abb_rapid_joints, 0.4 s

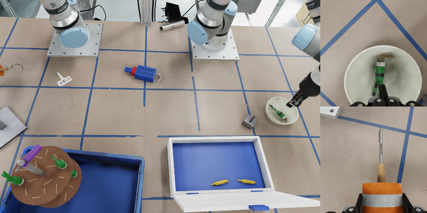R joints 23 -81 117 -101 -85 187, 277 -653 76, -10 42 -90, 97 24 1, 55. L joints -47 -100 -115 -56 89 -4, 453 603 101, 0 0 -100, 72 -69 0, 0. Camera 878 10 813, -50 6 -86, 2 100 6
T_ROB_R: MoveAbsJ [22.7,-80.7,116.5,-101.0,-85.3,186.9], vmax, fine, tool0;
T_ROB_R: g_MoveTo 54.6;
T_ROB_L: MoveAbsJ [-47.1,-99.7,-114.9,-56.0,88.9,-4.4], vmax, fine, tool0;
T_ROB_L: g_MoveTo 0.0;

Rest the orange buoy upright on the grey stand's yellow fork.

T_ROB_R: MoveAbsJ [27.2,-84.1,111.1,-89.7,-89.2,168.0], vmax, fine, tool0;
T_ROB_R: g_MoveTo 14.4;
